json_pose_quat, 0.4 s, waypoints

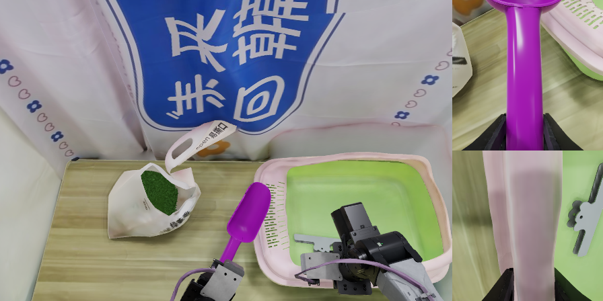R 197 -249 122, 1 0 -100, 100 4 1, 24. L 172 21 152, 73 -17 -66, -38 -90 -19, 25. Camera 71 -5 943, 45 3 -89, 6 -100 0
{"right": {"position": [0.197, -0.249, 0.122], "rotation": [0.004, 0.691, 0.723, 0.001], "gripper": 0.024}, "left": {"position": [0.172, 0.021, 0.152], "rotation": [0.005, -0.885, 0.219, -0.410], "gripper": 0.025}}

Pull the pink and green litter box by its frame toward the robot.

{"right": {"position": [0.150, -0.202, 0.125], "rotation": [-0.001, 0.716, 0.698, 0.001], "gripper": 0.023}, "left": {"rotation": [0.006, -0.885, 0.219, -0.410], "gripper": 0.000}}
